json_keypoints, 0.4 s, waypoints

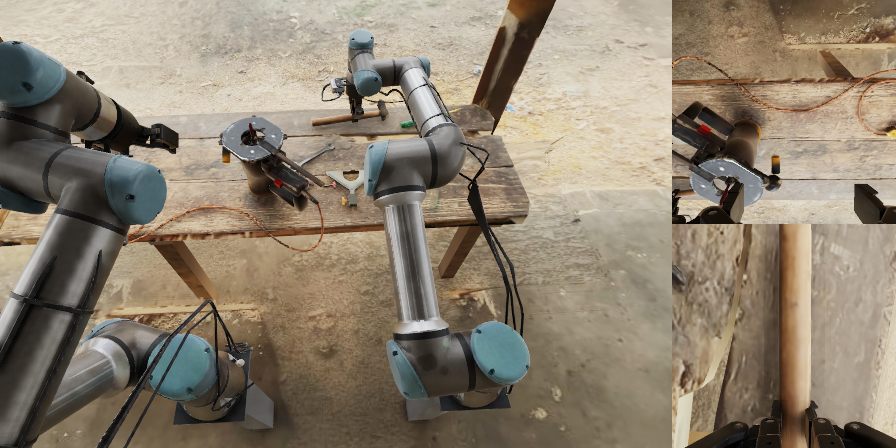R 891 -92 26, 9 2 -100, 98 16 9, 20. L 368 363 412, 47 -2 -88, 1 100 -2, 88. Camera -170 20 947, 54 -2 -84, -4 -100 0
{"right": {"points": [880.1, -94.5, 145.5, 870.8, -95.3, 24.2, 910.3, -89.0, 27.8]}, "left": {"points": [311.7, 366.0, 518.1, 369.1, 417.3, 411.5, 367.7, 309.7, 413.3]}}

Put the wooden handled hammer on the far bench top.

{"right": {"points": [880.5, -94.3, 139.2, 881.1, -93.7, 18.8, 900.8, -90.6, 20.5]}}
